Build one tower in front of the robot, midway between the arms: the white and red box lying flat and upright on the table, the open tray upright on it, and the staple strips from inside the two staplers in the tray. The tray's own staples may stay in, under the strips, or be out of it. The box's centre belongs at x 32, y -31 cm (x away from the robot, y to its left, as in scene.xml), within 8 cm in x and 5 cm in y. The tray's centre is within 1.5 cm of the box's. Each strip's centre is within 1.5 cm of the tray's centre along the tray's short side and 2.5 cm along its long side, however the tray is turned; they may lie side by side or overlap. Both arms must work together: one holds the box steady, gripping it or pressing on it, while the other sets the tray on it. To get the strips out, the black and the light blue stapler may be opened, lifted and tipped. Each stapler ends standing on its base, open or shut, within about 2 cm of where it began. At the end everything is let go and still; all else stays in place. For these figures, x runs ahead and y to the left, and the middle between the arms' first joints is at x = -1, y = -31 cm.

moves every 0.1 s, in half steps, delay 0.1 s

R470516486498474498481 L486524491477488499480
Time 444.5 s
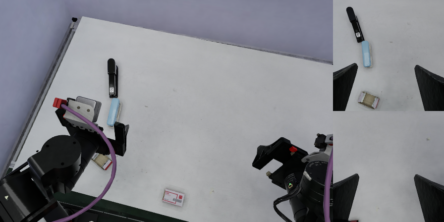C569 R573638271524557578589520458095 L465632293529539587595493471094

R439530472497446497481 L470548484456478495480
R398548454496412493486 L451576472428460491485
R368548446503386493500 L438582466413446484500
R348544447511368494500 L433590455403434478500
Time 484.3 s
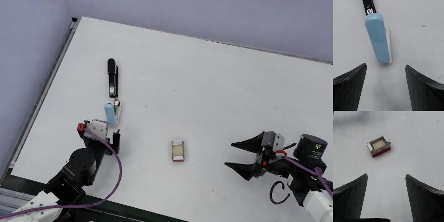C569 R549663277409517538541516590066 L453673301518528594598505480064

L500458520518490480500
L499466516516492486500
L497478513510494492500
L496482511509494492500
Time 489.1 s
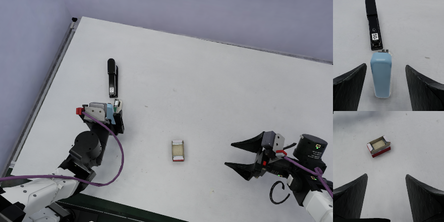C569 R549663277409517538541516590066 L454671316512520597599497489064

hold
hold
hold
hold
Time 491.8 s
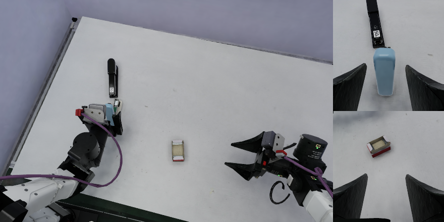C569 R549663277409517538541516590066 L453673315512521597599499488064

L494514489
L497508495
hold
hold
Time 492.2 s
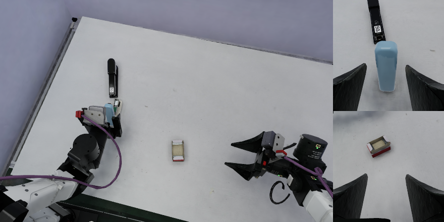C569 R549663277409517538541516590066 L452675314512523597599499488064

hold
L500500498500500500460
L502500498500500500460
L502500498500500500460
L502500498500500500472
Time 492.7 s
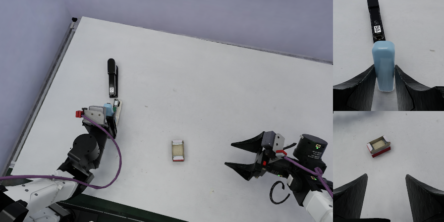C569 R549663277409517538541516590066 L452675313512523597599499488028

L502500498498502500472
L502500500500502500472
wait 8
L501470494498500502490
L502438489497502505490
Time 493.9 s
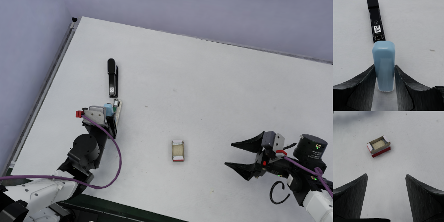C569 R549663277409517538541516590066 L452675313512523597599500487028

L523424481490516531490
L546420478483530553490
L566446474474544577490
L571482458463552596490
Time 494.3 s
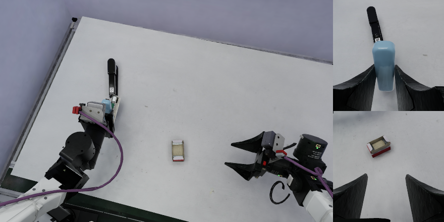C569 R549663277409517538541516590066 L457659312518524595597513478028

L561506450463556604490
L556506447465560606490
L554502448471566602490
L555498449474570600490
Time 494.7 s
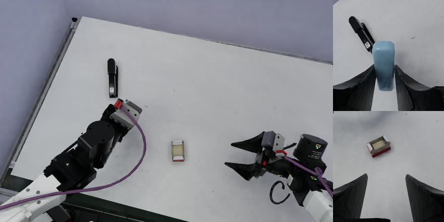C569 R549663277409517538541516590066 L469657306528548583572547449028

L554494448478574597490
L556492447479576592490
L554492448480580590490
L552492446481582586490
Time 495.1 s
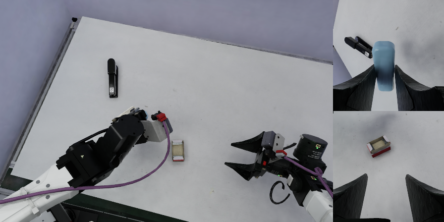C569 R549663277409517538541516590066 L480656300531568566525562425028

L550492444481586584490
L550494444483590581490
L550494444482592578490
L545496443481594576490
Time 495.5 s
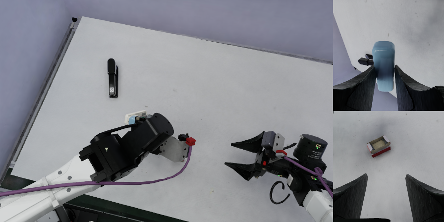C569 R549663277409517538541516590066 L490655295528583549471556422028

L543496444479596572490
L543496442478598570490
L543498442476600569490
L540502438473602567490
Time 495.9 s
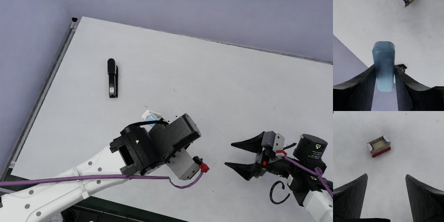C569 R549663277409517538541516590066 L501654291520593532427535442028

L530502440474596561490
L521502444473586555490
L503502446479568547490
L497502449486554540490
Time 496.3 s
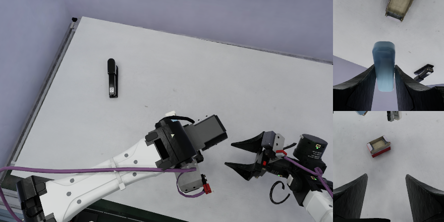C569 R549663277409517538541516590066 L511655286509598517404513476028

L485508448499538533490
L480510453508526527490
L481510457519516521490
L476512464524508517490
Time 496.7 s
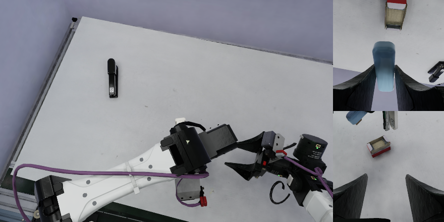C569 R549663277409517538541516590066 L512660280501599515400502491028

L478492482522502510490
L485470495519498502490
L486460503514496499490
L480462504512494499490
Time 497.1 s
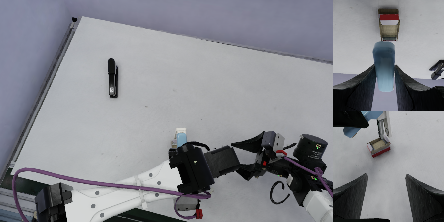C569 R549663277409517538541516590066 L513663277499598522400500495028

L478466501509496502490
L477466499509496502490
L475468497507496505490
L475470497507496505490
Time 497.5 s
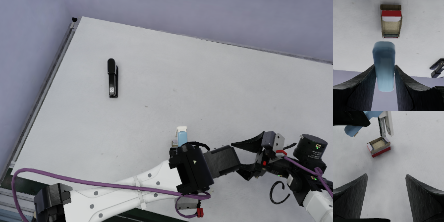C569 R549663277409517538541516590066 L512662278499597523400500495028

L475470497505496505490
L476470495505498503490
L476470495505498503490
L477470497505498503490
L477470497505498505490
L476472495505498505490
L476472495505498505490
L477472497505498503490
L477472497505498503490
L477472497505498505490
L476472495505498505490
L474472495505498505490
L476472495505498505490
L477472497505498505490
L476472495505498505490
L477472497505498505490
L477472497505498505490
L477472497505498505490
L477472497505498505490
L477472497505498503490
L479472496505498503490
L480478494
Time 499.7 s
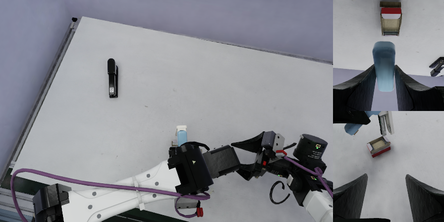C569 R549663277409517538541516590066 L512660278500597525400501494028

L482486494501498506490
L484492493501498506490
L484494493501498506490
L487494495
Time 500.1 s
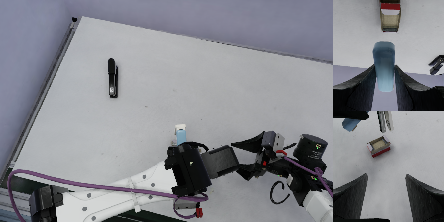C569 R549663277409517538541516590066 L512659278500597525400502494028

L487494495
L487494495
L486494493
L486494493
L489494494
L489494494
L489494494
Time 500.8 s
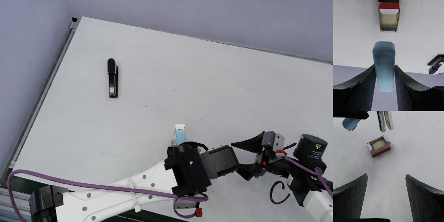C569 R549663277409517538541516590066 L511659278499597526400501493028

L491494494
L489494496
L490500492505500505490
L491506488511500504490
L492516483517500504490
L500520480523500503490
L507520484527498500490
L510518490530496498490
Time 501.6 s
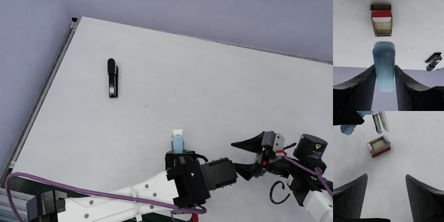C569 R549663277409517538541516590066 L509663274495594533400496495028

L509516494530496496490
L507512496530496496490
L506508501526496497490
L506504501523496495490
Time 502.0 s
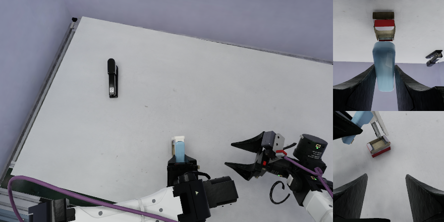C569 R549663277409517538541516590066 L511667272495590543400497494028

L504504507528496496490
L501506512536498498490
L498506519545498501490
L500504520551498501490
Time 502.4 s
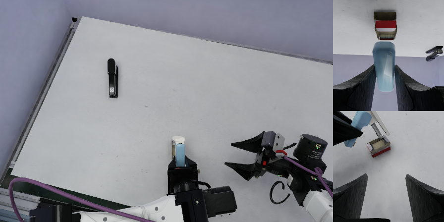C569 R549663277409517538541516590066 L510668272495584554400498494028

L504500520541498499490
L504500518529498500490
L503504514519498502490
L498508511513498503490
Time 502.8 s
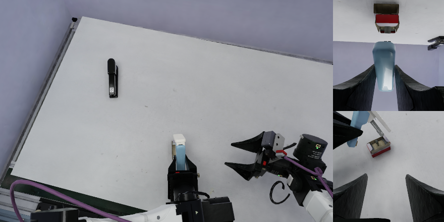C569 R549663277409517538541516590066 L511667273497576565400502494028

L497510507509498506490
L495514505508498507490
L497514505508498507490
L497514505508498507490
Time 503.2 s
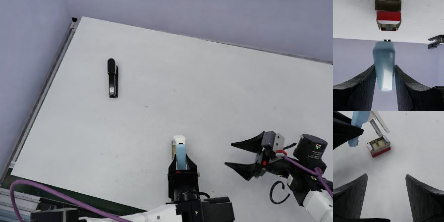C569 R549663277409517538541516590066 L511667273498575566400503493028

L497514505506500507490
L497514505506500507490
R500500500500500500494 L490490512504488499490
R500500500500500500494 L482468520502478491490
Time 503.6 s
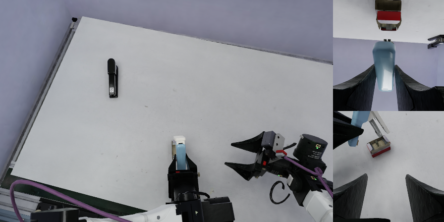C569 R549663277409517538541516590065 L511667273498575566400503493028

R500500500500500500488 L466462540498454472490
R500500500500500500488 L451458557494434454490
R500500500500500500488 L435464567491418440490
R500500500500500500488 L428464566490412433490
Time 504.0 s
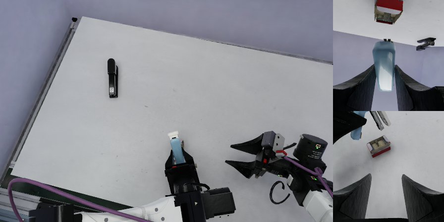C569 R549663277409517538541516590049 L506663280493577564407518469028

R500500500500500500488 L433464559491410428490
R500500500500500500488 L436468557492410426490
R500500500500500500488 L438474556492410424490
R500500500500500500488 L438478556494410424490
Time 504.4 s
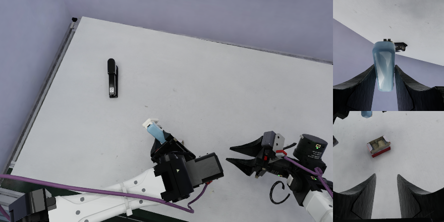C569 R549663277409517538541516590033 L494659290492581558439542433028

R500500500500500500488 L438482554496410423490
R500500500500500500488 L442486555497410421490
R500500500500500500488 L442494553497410421490
R500500500500500500489 L440502554497412421490
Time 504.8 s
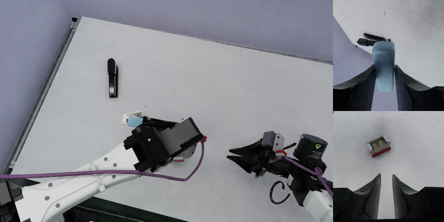C569 R549663277409517538541516590016 L483655299495583555490554417028

R500500500500500500491 L440506554499412420490
R500500500500500500493 L442508555503414420490
R473504500499494486495 L447508556505414417490
R447508499498486472500 L449508560509414416490
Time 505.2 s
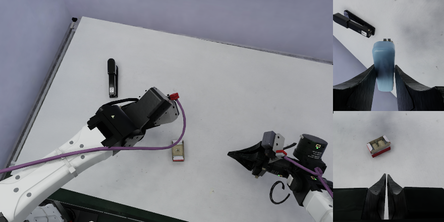C569 R549663277409518538541516590000 L470656306499584554544549425028

R414514500498476451500 L452508563510416414490
R393514498499468437500 L453508565512416414490
R391522497497468427500 L453510565514418413490
R396532493494472422500 L455512567518418412490
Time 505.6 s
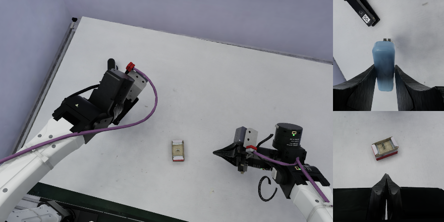C569 R532662278411539523527505596000 L457659313502582557585528456028

R411550494490478426500 L474532559517438427490
R423562494490482433500 L494552548517456443490
R452560496492492451500 L515556540511478463490
R473554500495498466500 L526554533507490474490
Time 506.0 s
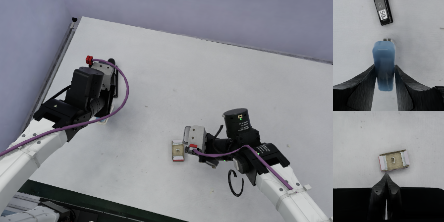C569 R515668278424564508513502599000 L450668317504579561598507484028

R486540503498504480500 L523550532486496484490
R486530509501504487500 L515560523468496493490
R486518509501504494500 L511566514451498498490
R484510510 L508564507443498500490
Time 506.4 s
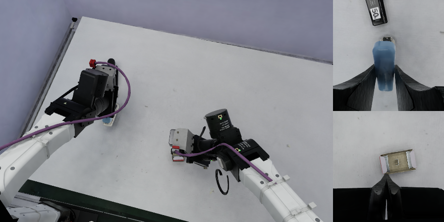C569 R514674277430571507513503599000 L452675320505585552599503486028

R488500509 L505560495443498500490
R490498510 L501560484443498502490
R491498508 L500546480457498501490
R491496508 L500528482471498498490
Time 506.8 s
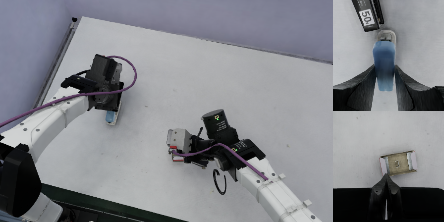C569 R513674277430571508514503599000 L452683321502595530599502486028

R491498508 L501514484483498496490
R491498508 L501506494491498496490
R491498508 L502504502495498495490
R491496508 L503504505497498495490
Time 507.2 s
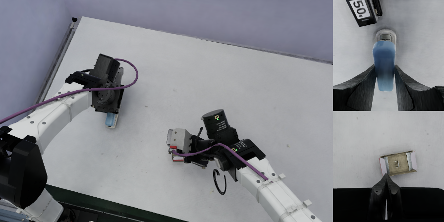C569 R513674277430571508514503599000 L452684318501597525599502486028

R491498506 L503504505497498495490
R491496506 L503504505497498495490
R491498506 L503504505497498495490
R491498506 L503504505497498495490
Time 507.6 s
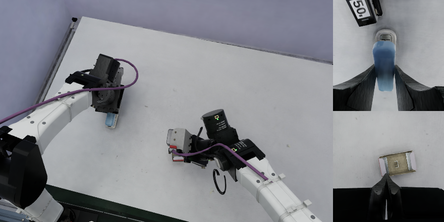C569 R513674278430571508514503599000 L452684318502597525599502486028

R491498504 L503504505497498495490
R493498504 L503504505
R493496504 L502506502
R493496504 L502504500
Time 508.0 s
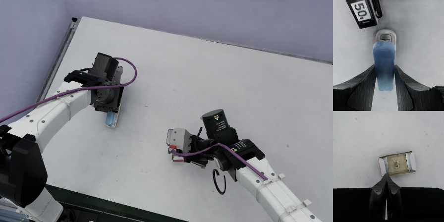C569 R513674278430571508514503599000 L452684319504597524599500486028

R493496504 L502504500
R493496504 L500504500
R493496504 L500504500
R493496506
R495496505
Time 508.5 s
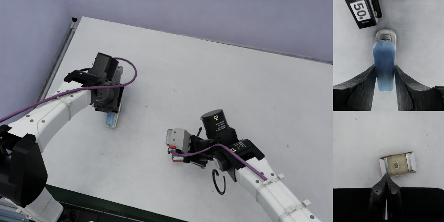C569 R513674277430571508514503599000 L452684319504597524599500486028

R497498505 L500504500
R499498504
hold
hold
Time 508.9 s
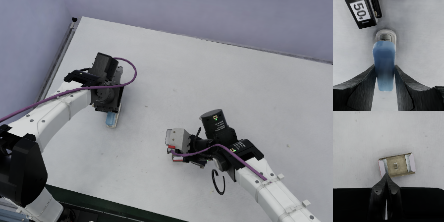C569 R512674278430571509514502599000 L452685319504597524599499486028

hold
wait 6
R496506501
R494510501
R492516502
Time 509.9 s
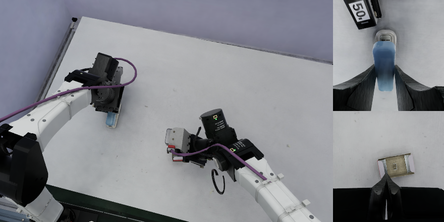C569 R512674278430571509514502599000 L452685319504597524599499486028

R490518502
R492518500
R492518500
R494520499
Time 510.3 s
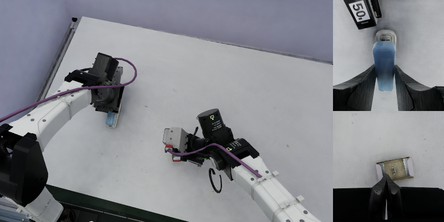C569 R510676279430571509514501599000 L452685319504597524599499486028

R493520497
R496522499
R498524498
R500524498
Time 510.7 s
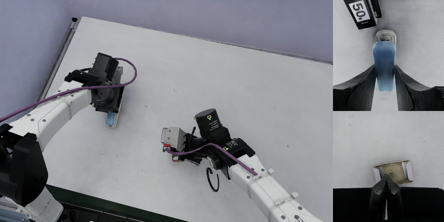C569 R509678280430571509514501599000 L452685319504597524599499486028

R500522500
R501520504
R501518504
R502514508
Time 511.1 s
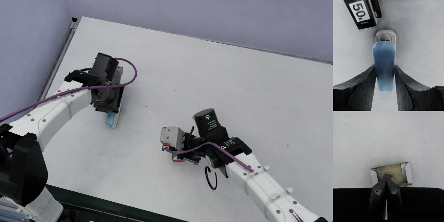C569 R509681281430571509514502599000 L452685319504597524599499486028

R501504514
R501498516
R501496514
R504500509
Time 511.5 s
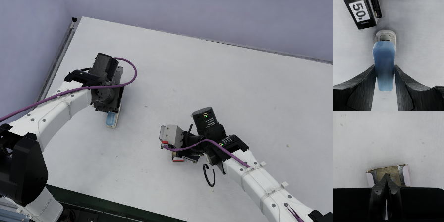C569 R508681283430571509514501599000 L452685319504597524599499486028

R505502505
R507502503
R508502498
R508502498
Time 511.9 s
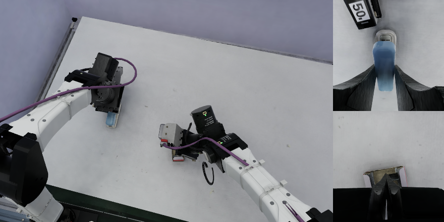C569 R508681284430571509514501599000 L452685319504597524599499486028

R508502498
R508502498
R508502498
R508502498
R508502498
R505502497
R503502495
R501500496
R501500496
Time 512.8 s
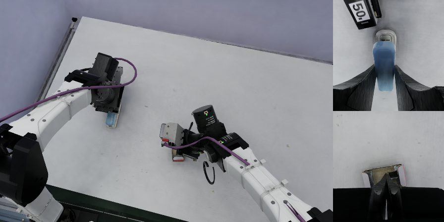C569 R508681284430571509514501599000 L452685319504597524599499486028

R501500496
R499500496
R499500496
R499500496
R499500496
R499500496
R499500496
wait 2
L500500502500500500537
L500500502500500500537
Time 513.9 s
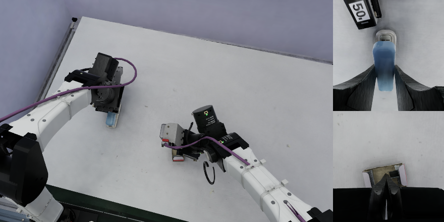C569 R509681284431571509514502599000 L452685319504597524599499486029

L500500500500500500534
hold
L499504496
L499504496
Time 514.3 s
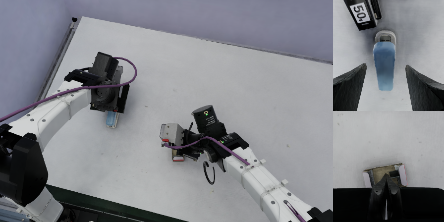C569 R509681284430571509514502599000 L452684319504597524599499487064

L499504496
L499504496
L499504496
R508466498 L498474490
R516432497500500502500 L498442480
R558412492503510522500 L495402485498498500500
R597398485507520541500 L495364495500494500500
R635410473509532561500 L493370542500484498500
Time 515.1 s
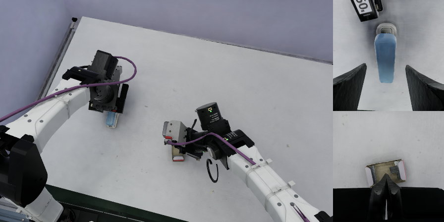C569 R515674283427567511518505598000 L452677319503597522599499487064

R647432469511534571500 L488398576494474499500
R627452471512530575500 L480448588486470501500
R607458475512524575500 L478500578474470503500
R580456481514516565500 L480544541469476507500
